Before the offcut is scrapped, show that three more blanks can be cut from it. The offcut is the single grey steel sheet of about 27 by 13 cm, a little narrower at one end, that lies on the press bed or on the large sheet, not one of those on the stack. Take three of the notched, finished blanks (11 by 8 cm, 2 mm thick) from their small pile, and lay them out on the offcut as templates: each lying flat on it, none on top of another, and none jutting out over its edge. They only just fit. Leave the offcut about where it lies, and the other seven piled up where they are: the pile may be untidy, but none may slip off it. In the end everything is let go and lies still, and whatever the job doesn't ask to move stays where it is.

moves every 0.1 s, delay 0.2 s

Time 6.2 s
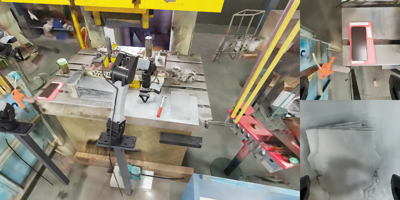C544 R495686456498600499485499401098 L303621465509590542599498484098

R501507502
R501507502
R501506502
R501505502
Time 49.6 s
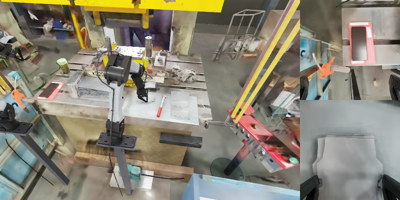C544 R496689457536593499498500400077 L303622465509590542599498484098

R523455499503499500490
R537450494504500501490
R558460490504501501490
R569473488503500501490
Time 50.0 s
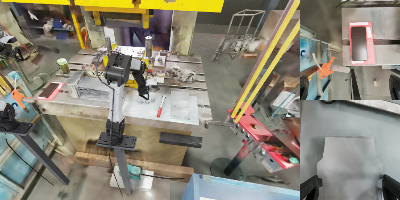C544 R500683457535593498497499400077 L303622465509590542599498484098

R573485489502498501490
R574494491500497501490
R572499498499496502490
R570498503499495503490
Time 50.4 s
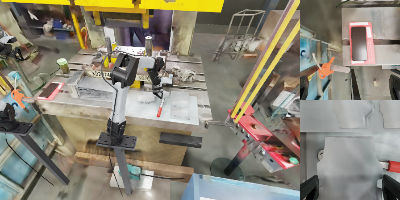C544 R524676451535593497488501401077 L303622465509590542599498484098

R557496529501495502490
R542496550502496502490
R521504556502494503490
R503512551500493504490
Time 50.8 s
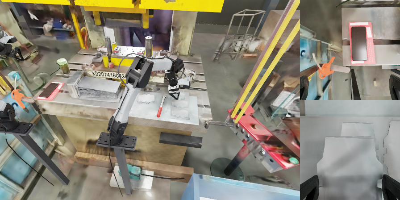C544 R549678453534594495484500401077 L303622465509590542599498484098

R493516528498495504490
R495514513498498502490
R501508499500501501490
R508504496501503499490
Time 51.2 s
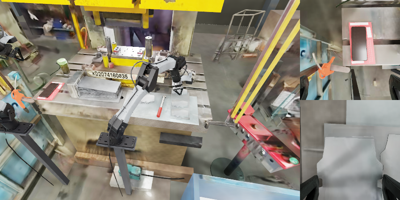C544 R554684468533594496489499401077 L303622465509590542599498484098

R509502496501503498490
R508502497501502498490
R508501498
R506500499
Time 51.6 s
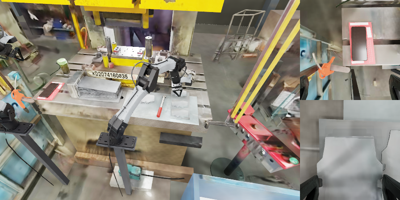C544 R554686468532594494487498401077 L303622465509590542599498484098

R505499501
R505498501
R505498501
R505498501
R505498501
R505498501
R505498501
R505498501
R505498501
R504498501
R505498501
R504497501
R504497501
R507490502503500496490
R510482502505500494490
R511485502506500494490
R511485503506501494490
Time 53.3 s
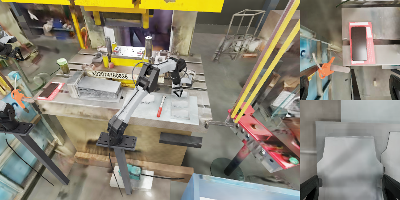C544 R555688467532594494486498401077 L303622465509590542599498484098

R510492504505500495490
R508499505503500496490
R507499504503500497490
R506497503502500497490
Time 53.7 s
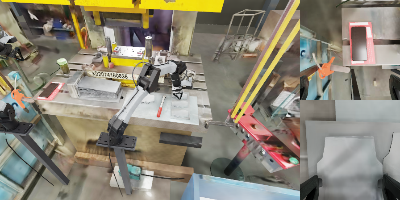C544 R555692466532594494485498401077 L303622465509590542599498484098

R505497503502500498490
R504497502
R504497502
R504497502
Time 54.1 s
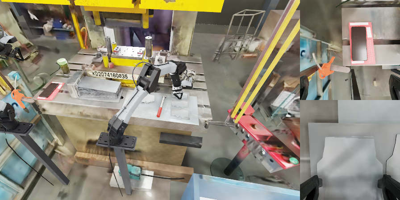C544 R556692467533594495485500401077 L303622465509590542599498484098

R504497502
R504497502
R504497502
R504497501
R503497501
R502498500
R501498500
R500498500
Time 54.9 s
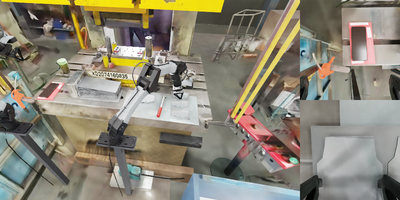C544 R557692467534594496485501401077 L303622465509590542599498484098

R500498500
R500498500
R501497500
R501497500
R500497500
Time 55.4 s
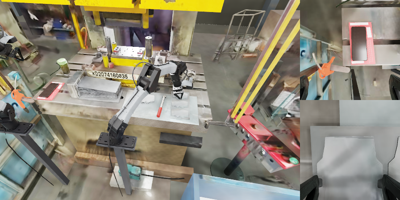C544 R557692467534594496485501401077 L303622465509590542599498484098

R500497500
R500497500500499499514
R501497500500499499507
R500496500
R500496500
R500496500
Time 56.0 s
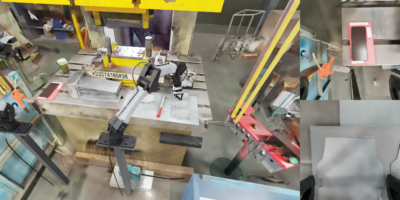C544 R557692467534594496485501401085 L303622465509590542599498484098

R500496500
R500496500
R500493499
R499491499
R498481497
R496472495
R493454488500499500515
R490435482501499499515
R487418472502499498508
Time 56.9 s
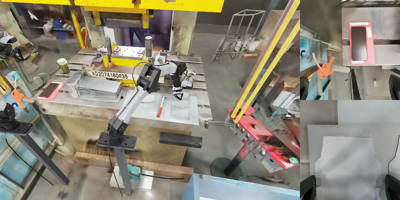C544 R556692466533594494485500401087 L303622465509590542599498484098

R484411462502499497500
R482426460
R482446463
R485468471498497502500
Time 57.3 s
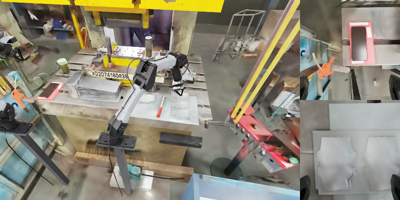C544 R554672459535593496483502401098 L303622465509590542599498484098

R487481478498497502500
R489485485499497502500
R490484489
R492481493
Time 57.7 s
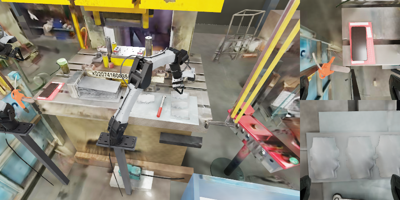C544 R551663450535594495483501401098 L303622465509590542599498484098

R493482494
R493483496
R493485496
R494486497
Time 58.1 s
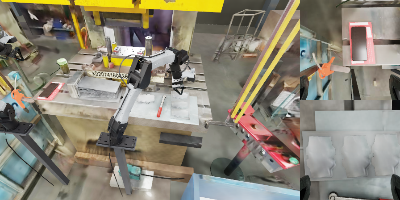C544 R551662449535594494483500401098 L303622465509590542599498484098

R494486497
R494486497
R494486498
R494486498
R494486498
R494486498
R493486498
R494487498
R496491499
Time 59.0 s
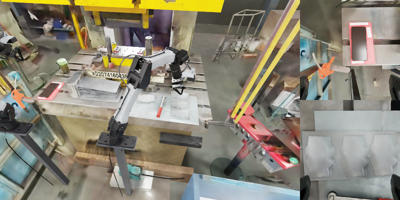C544 R550662448535594494484500401098 L303622465509590542599498484098

R497497500
R497499500
R497499500
R497499500
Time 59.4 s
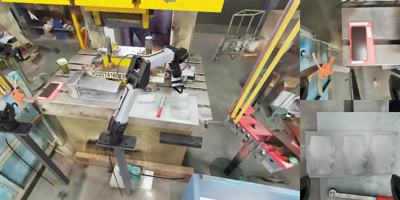C544 R550659448535593495485501401098 L303622465509590542599498484098

R497499500
R498499500
R498499501
R498498501
R498499501
R498498501
R498498501
R498498501
R498498501
R498498501
R498498501
R499498501
R499498501
R499498500
R499498500
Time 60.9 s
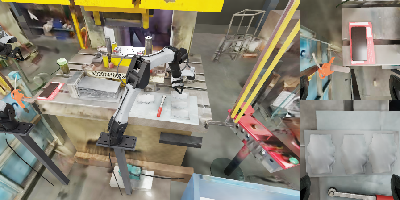C544 R549659448535594495485501401098 L303622465509590542599498484098

R499498500
R499498500
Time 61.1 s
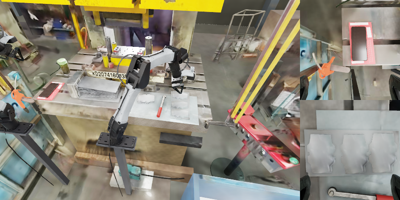C544 R549659448534594495485501401098 L303622465509590542599498484098

done
